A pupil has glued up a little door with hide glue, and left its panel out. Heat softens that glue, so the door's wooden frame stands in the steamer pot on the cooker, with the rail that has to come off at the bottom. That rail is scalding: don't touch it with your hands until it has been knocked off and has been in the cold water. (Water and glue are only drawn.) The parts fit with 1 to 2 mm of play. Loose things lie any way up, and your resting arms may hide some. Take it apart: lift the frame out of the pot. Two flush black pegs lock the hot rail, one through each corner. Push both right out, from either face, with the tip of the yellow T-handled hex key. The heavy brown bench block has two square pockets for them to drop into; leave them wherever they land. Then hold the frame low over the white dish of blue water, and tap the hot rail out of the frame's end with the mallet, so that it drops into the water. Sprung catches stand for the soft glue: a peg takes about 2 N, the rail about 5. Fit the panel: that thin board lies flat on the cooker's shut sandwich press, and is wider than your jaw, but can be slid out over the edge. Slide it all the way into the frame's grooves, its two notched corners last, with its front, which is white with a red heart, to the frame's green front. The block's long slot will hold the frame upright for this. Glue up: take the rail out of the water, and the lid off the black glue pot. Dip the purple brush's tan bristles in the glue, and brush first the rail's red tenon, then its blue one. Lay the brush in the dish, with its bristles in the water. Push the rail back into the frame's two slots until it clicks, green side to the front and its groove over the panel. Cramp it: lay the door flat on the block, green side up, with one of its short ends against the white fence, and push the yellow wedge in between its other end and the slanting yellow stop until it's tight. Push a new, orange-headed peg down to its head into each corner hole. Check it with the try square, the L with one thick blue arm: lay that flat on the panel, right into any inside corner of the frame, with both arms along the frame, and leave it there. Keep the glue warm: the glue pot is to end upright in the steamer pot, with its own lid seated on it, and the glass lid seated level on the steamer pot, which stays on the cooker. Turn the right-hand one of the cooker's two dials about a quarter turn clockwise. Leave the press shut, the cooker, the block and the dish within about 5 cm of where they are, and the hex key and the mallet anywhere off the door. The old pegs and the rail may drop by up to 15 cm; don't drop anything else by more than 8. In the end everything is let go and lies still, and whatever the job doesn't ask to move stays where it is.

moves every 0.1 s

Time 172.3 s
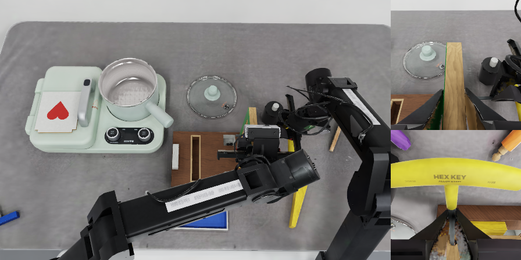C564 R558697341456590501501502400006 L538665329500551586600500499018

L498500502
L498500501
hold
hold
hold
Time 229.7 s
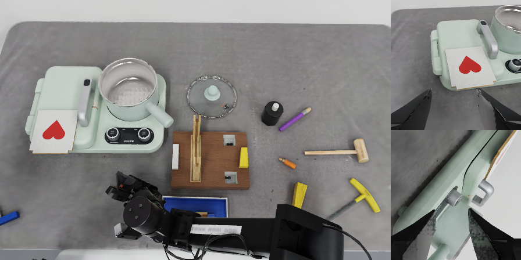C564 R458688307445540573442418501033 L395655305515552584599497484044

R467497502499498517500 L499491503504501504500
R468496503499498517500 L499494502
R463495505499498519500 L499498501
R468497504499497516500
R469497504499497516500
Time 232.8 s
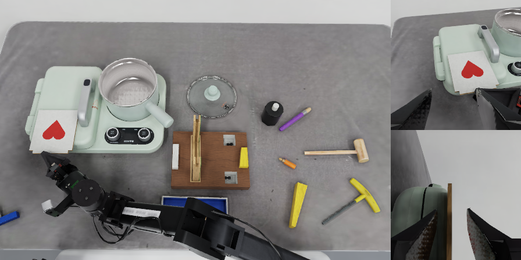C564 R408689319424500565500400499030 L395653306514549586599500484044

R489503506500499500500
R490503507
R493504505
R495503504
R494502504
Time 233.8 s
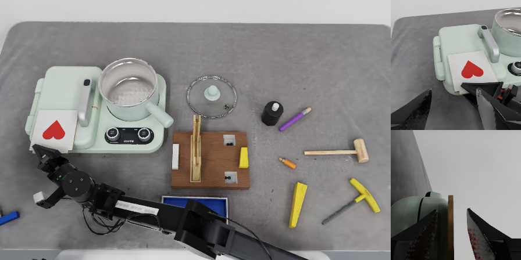C564 R402690324424499565500400499030 L395653306514549586599500484044

R499502500
hold
hold
R500502500
hold
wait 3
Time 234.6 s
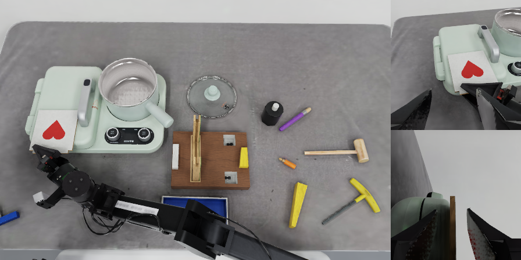C564 R402690324424500565500400499030 L395653306514549586599500484044

hold
hold
R500500500500500500470
R500500500500500500470
R500500500500500500484
R500501500500500500495
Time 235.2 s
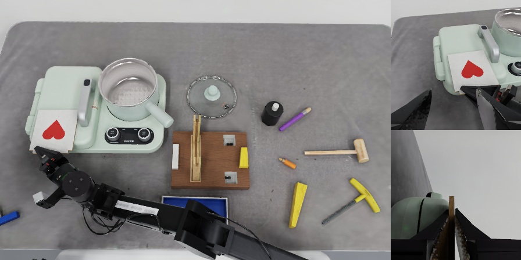C564 R402690324424499565500400499005 L395653306514549586599500484044

R500501500500500500495
R500501500500500500495
R500482500499501500495
R500463500498501501495
R503445499496501502495
R506432498495502504495
R515434499492503504495
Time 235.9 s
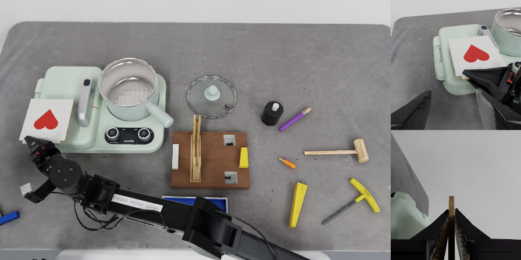C564 R403672324425503566501400506005 L395653306514549586599500484044

R523442500490504504495
R534450502487505505495
R541453503485506506495
R542462505486507506495
R539470505488507506495
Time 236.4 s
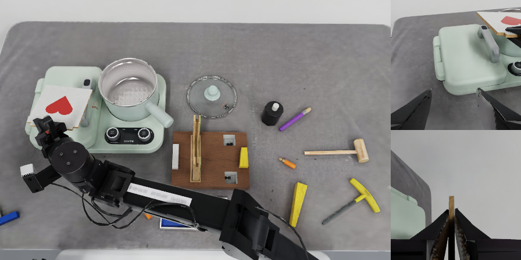C564 R419651325429513570508404526005 L395653306514549586599500484044

R536478504488506505495
R524485503492504504495
R526484503493504505495
R532485503491505505495
R538480504489507506495
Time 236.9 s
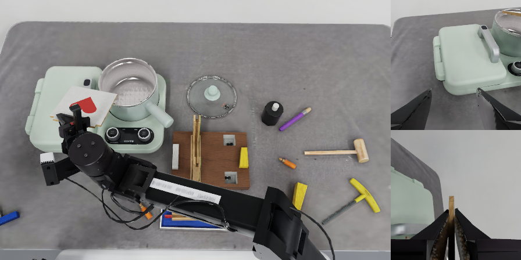C564 R433647326434521572515410540005 L395653306514549586599500484044

R526480504493505506495
R527486503493506505495
R533491502491506505495
R538486504489508506495
R540482505489509508495
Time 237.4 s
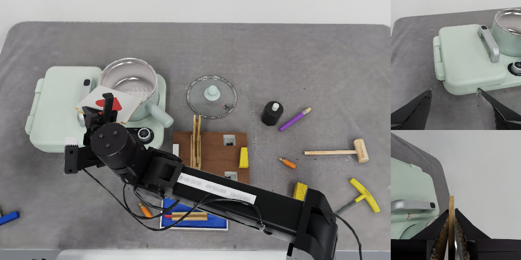C564 R447642327439528574525418552005 L395653306514549586599500484044

R541488504489509508495
R536491504490509506495
R536491504490510507495
R539491503489510508495
R534491503491509507495
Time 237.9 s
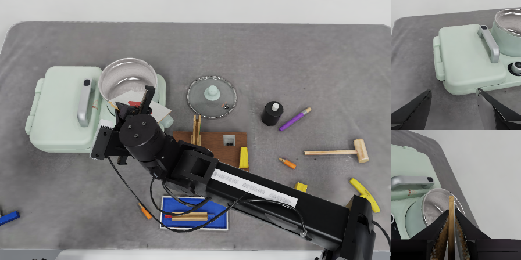C564 R464640329447536577540431560005 L395653306514549586599500484044

R534491504490510507495
R537494503489512508495
R530495503492510506495
R530494502492511507495
R534496502489513508495
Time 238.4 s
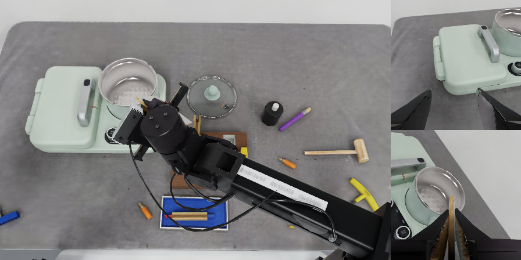C564 R477640331456545578556446563005 L395653306514549586599500484044

R539495504488516510495
R538495504489517510495
R534494503490517510495
R532494502490518510495
R529495502491518510495
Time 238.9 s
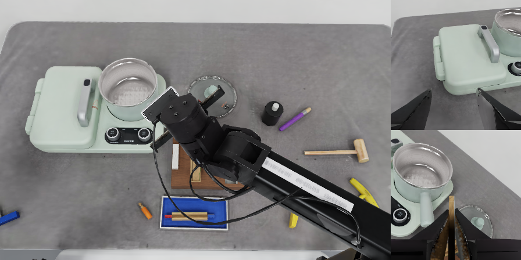C564 R492640333470556578577467554005 L395653306514549586599500484044

R526495502492518510495
R518494501496513507495
R515494501497513507495
R515496502496514507495
R513495502497512506495
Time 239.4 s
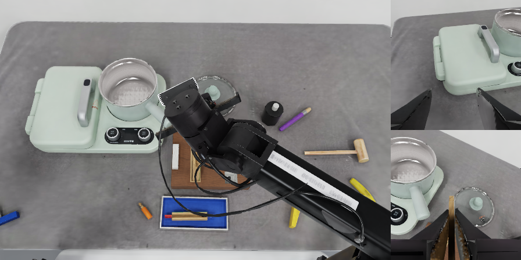C564 R499641333480561577590481538005 L395653306514549586599500484044

R512496501497514506495
R512496501497516507495
R511496501498513505495
R508496500498514506495
R507496501497517507495
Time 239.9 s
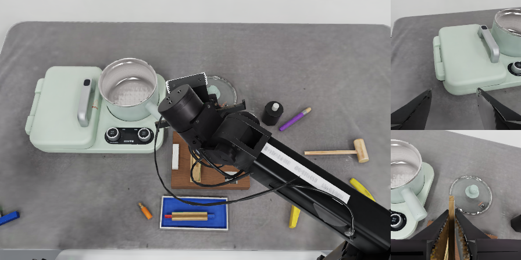C564 R502641334491565575598491519005 L395653306514549586599500484044

R506499500497519507495
R506502499498518507495
R505500499500512504495
R505497499501506502495
R504496499
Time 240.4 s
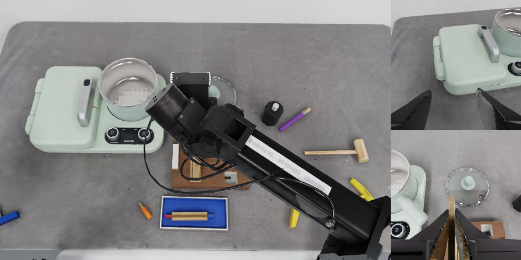C564 R503643335500567574600500500005 L395653306514549586599500484044

R503496499
R503496499
R502496499
R502497499
R502497500
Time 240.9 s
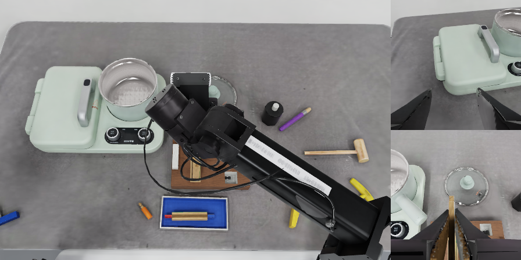C564 R503643335501567574600499500005 L395653306514549586599500484044

R501497500
R501497500
R501498500
hold
hold
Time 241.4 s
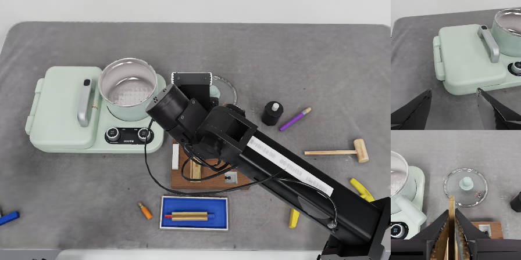C564 R503642334501567574600499500005 L395653306514549586599500484044

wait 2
R500501501
R500502502
R500502502500499501495
R501502502
R500502501
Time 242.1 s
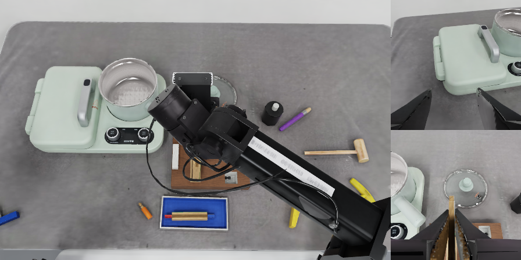C564 R504642335501566575600499500005 L395653306514549586599500484044

R499503500
R498504500
R498504500
R499506500
R499508499
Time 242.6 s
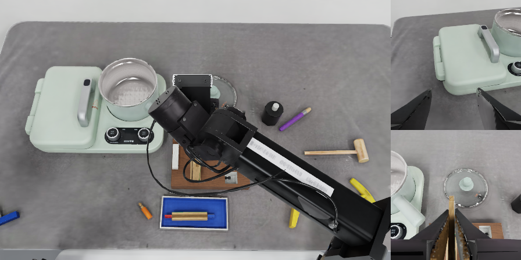C564 R504644335501566575600499500005 L395653306514549586599500484044

R499506499
R498503500
hold
hold
hold
R498512500
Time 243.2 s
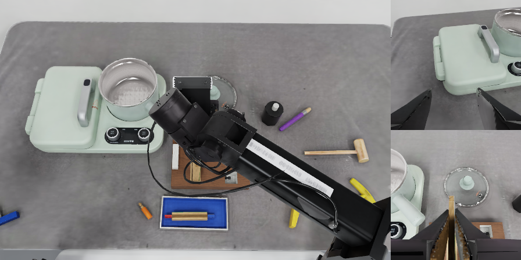C564 R504646335500566575600499500005 L395653306514549586599500484044

R498523501
R498530500
R498528500
R498527501
R498528501
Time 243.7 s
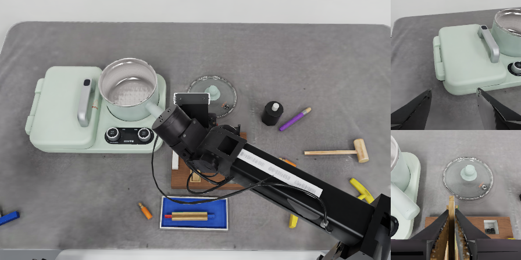C564 R503660335500567574600499501005 L395653306514549586599500484044

R499528501
R499528500
R499525500
R498522500
R498518500
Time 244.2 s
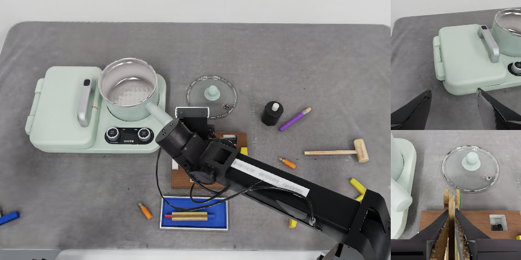C564 R504672335500566575600500501005 L395653306514549586599500484044

R498512500
R499510500
R499511500
R499511500
R499510500499499500495
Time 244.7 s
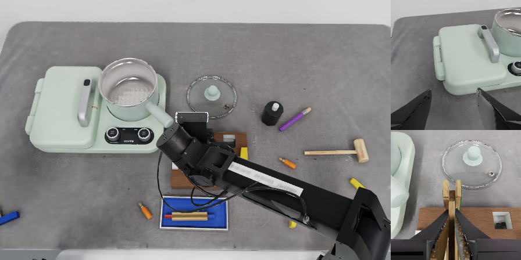C564 R504676335500566575600500501005 L395653306514549586599500484044

R499510500
R499511500
R499511500
R499507500
R500505500
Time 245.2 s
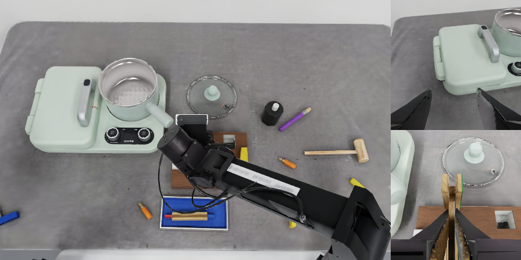C564 R503678335499566575600500501005 L395653306514549586599500484044

R500505500
R500505500
R500505499
R500505499
R500504499
R500504499
R500504499498500500540 L500500500500500500540
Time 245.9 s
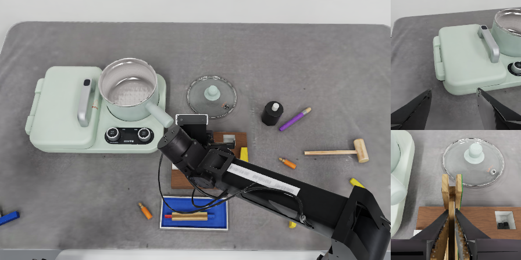C564 R503679335499566575600500501010 L395653306514549586599500484051

R500504499498500500540 L500499500500500500540
R503493494499500500540 L514506498497506499527
R506480489501500500540 L528513495495512499508
R505479489501500500537 L528513494495512499500
R513478496501501500523 L528514493494512501500
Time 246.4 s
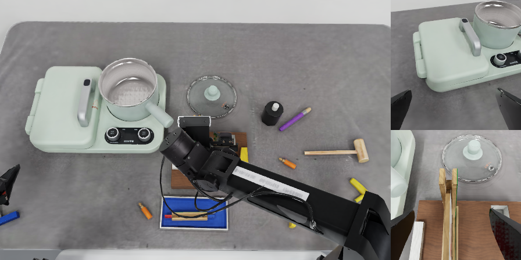C564 R505676331498568573600500502080 L403657305525553581596498471085

R522475503501501499508 L532516492493514501500
R521475505 L528515492494512501500
R522479507 L527514492494512501500
R526480510 L529514493494513502500
R529478512 L529515492494512502500
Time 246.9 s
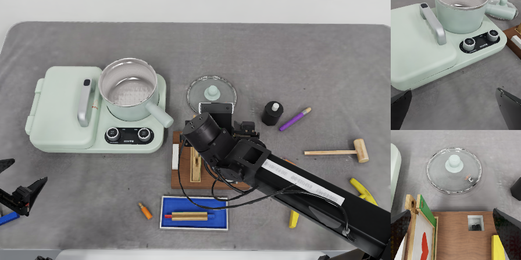C564 R517666335500567574600500500084 L417663302541560569588496452085

R530484512500498499500 L529516492495512502500
R532489513500497499500 L530516492495513502500
R531490513 L528515493495512502500
R529494514 L527515493495512503500
R530500515 L528515493495512503500
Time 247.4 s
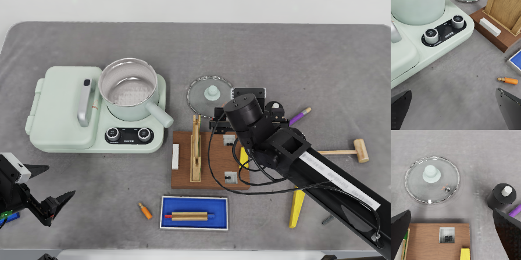C564 R533664342499568573600500501084 L432670298553565555575495434085

R529503514 L527515493495511503500
R527506514502497500500 L526515494495511504500
R526510514502497500500 L527515494496511504500
R525512514502497500500 L526515494496510504500
R522514513502498500500 L526514495497510504500
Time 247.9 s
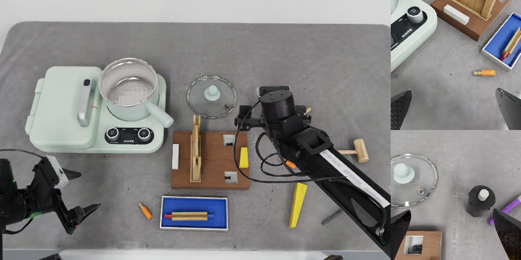C564 R547671347499569572600499502084 L447677295559571538559494419085

R522516513502498500500 L527515495497510505500
R521517513502498500500 L526514496498510505500
R521519513502498500500 L526514496498510505500
R520519514503497501500 L527515497499510505500
R520519514503497500500 L526515497499510505500
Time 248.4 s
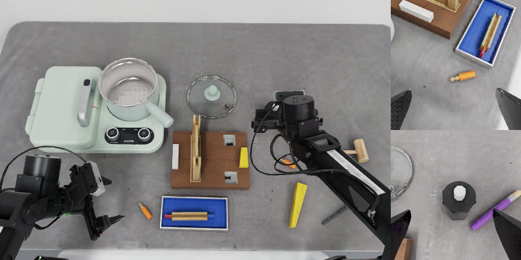C564 R559684352498570572600500503084 L461684291561576522540494409085

R510508510503498500500 L528515498500510505500
R501498506503498500500 L530515497501511505500
R497493503503499500500 L527513498501510505500
R499495502 L527513499502510505500
R499495502 L528514499502510504500
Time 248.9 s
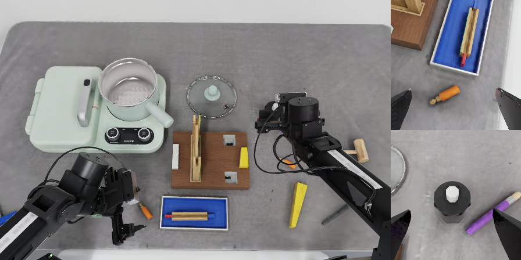C564 R561686353497569573600500504084 L475692287558581509521496402085

R499495502 L527512499503510503500
R499495502 L517507501503506502500
R500496502 L514504502503504502500
R500497501 L514504502502504502500
R500498501 L515504502502504502500
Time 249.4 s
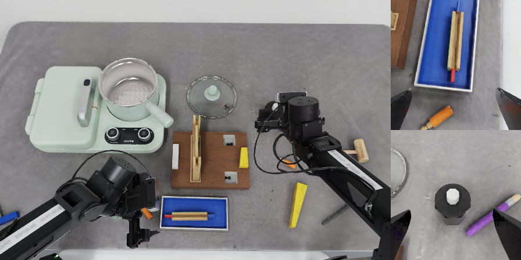C564 R561685354497568573600499504084 L483696285555584502509497400085

L513503503503504501500
L511501503503503501500
L509500504503502500500
L508500504502502500500
L508501503502502501500
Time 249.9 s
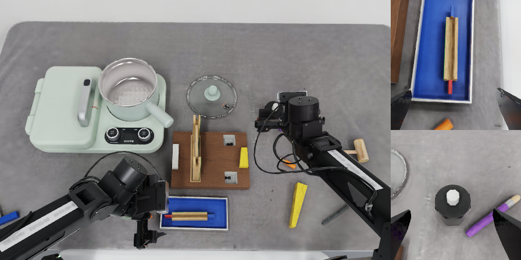C564 R561685354497568574600499504084 L487698285554584500503498400085

L509501502502503501500
L507500503502502500500
L504499504
L503498504
L502498504
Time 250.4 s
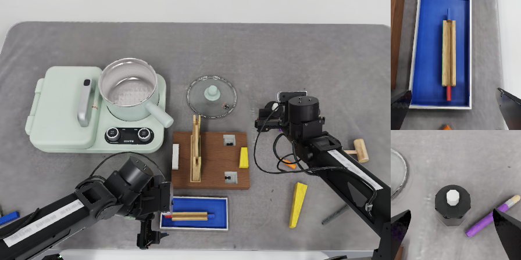C564 R561685354497568574600499504084 L488699285553585499501499400085

L502498504
L502498504
L501498503
hold
hold
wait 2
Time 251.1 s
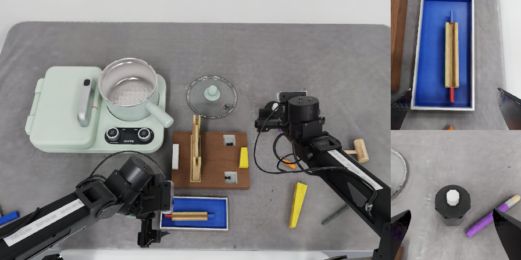C564 R561685354497568574600499504084 L489699285553585500501500400085

R500507508500500500460 L506509501501500500460
R499513515500500500460 L511516501501500500460
R499512513500500501473 L510516501500500500461
R498508511500499501491 L508514500500499500481
R498507510 L507513500500499500493
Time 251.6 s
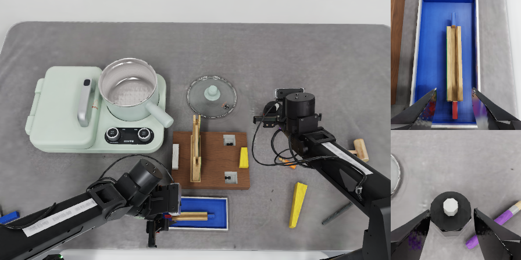C564 R561689359498568574600499504044 L493704286554584501500502400033

R497508509 L506513499
R498506506 L504510500
R498505505 L502509499
R498505505 L502509498
R498506505 L502509498
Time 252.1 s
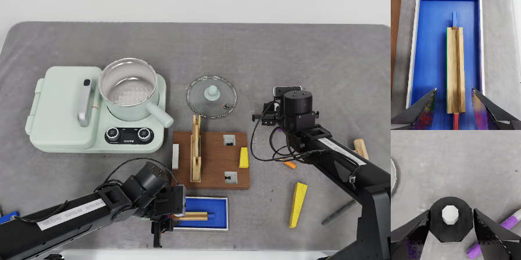C564 R561692362498568574600499504044 L495707287554584502500502400033

R497506506 L503509498
R497506506 L503509498
R498504503 L501507498
R498502501 L499505498
R498501500 L498504498
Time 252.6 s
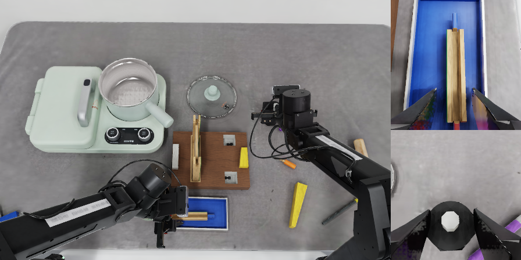C564 R561693364498568574600499504044 L497709287554584502500502400033

R498501500 L497504498
R498501499 L497503498
R498502499 L498503498
R499502499 L498502498
L499502498
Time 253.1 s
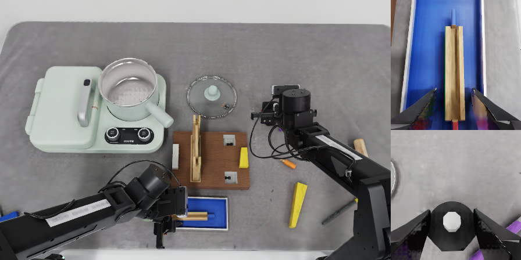C564 R561693364497568574600500505044 L496710286553584502501502400033

hold
hold
hold
R500501499500500500460
R500500500500500500460
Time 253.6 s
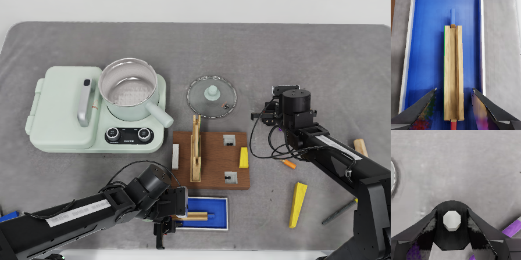C564 R561694364497568574600500505023 L496710286553585502501501400033

R500500500500500500470
R500500500500500500485
R500500500500500500485
R499500500500500500485
R504489503
R509478506
R521478512
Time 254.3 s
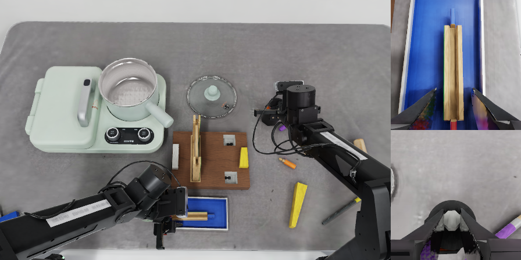C564 R563689366497568574600500504015 L496710286553585502501501400033

R528485515
R523495511
R523500512
R525502515
R531502518500500500490
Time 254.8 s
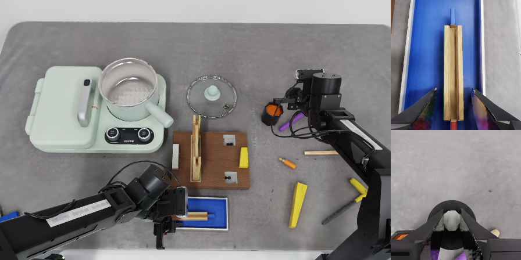C564 R577688373497568573600500504016 L496710286553585502501501400033

R532505518
R529507518
R530509519
R518504513
R518505512
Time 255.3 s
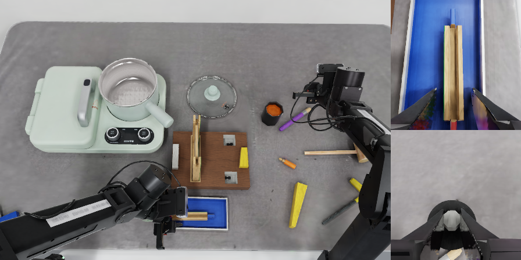C564 R590692380498569573600500503016 L496710286553585502501501400033

R522508516
R530512518501500500490
R519508511
R515508512
R516510514
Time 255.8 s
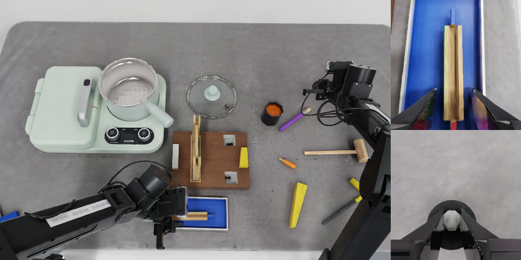C564 R600697386498568573600500503016 L496710286553585502501501400033

R519513513
R517510510
R510509508
R505509506
R504509505
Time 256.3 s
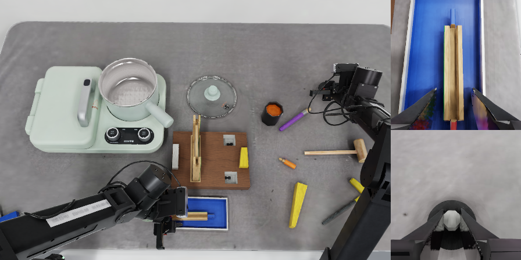C564 R608703389498569573600500503016 L496710286553585502501501400033

R504507505
R503505505
R503505504
R503505504
R504505504
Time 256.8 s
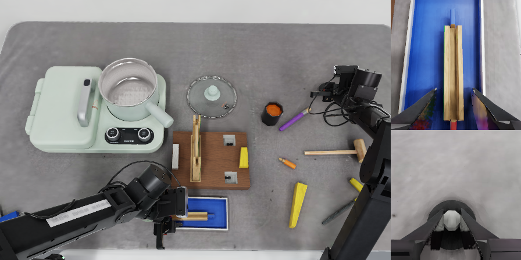C564 R609707390498568573600500503016 L496710286553585502501501400033

R502503503
R500501502
hold
hold
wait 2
R499500501500500500540
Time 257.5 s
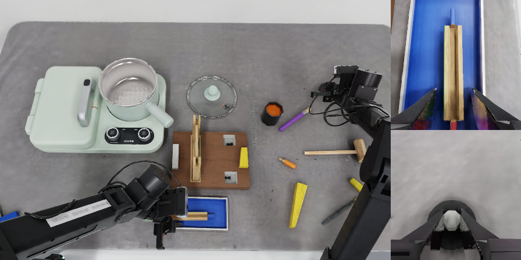C564 R610707391498568573600500503019 L496710286553585502501501400033

R500500501500500500540
R500500500500500500540
R499500500500500500540
R498492491499502500528
R497485482497503501514
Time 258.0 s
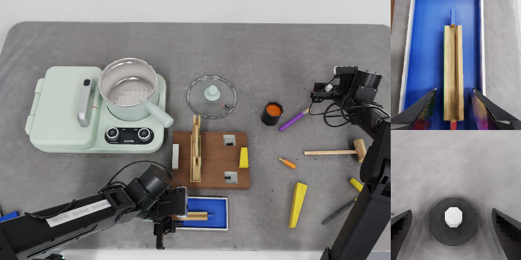C564 R609706389498569573600501503083 L496710286553585502501501400033

R494483479494507503500
R492487481492511504500
R488496481488514505500
R486499482486516506500
R487498483486517506500
